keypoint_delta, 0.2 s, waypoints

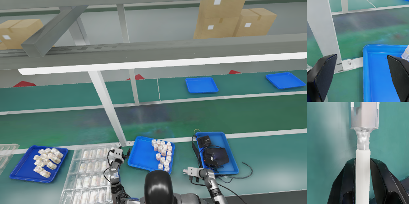R 253 1065 281, -31 91 27, 16 -23 96, 16. L -225 948 416, 23 27 94, 97 -2 -23, 62. Camera 1116, -2 74 67, 100 3 0

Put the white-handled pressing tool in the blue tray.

R455455544488493496480503466 L471503488511475496523468506
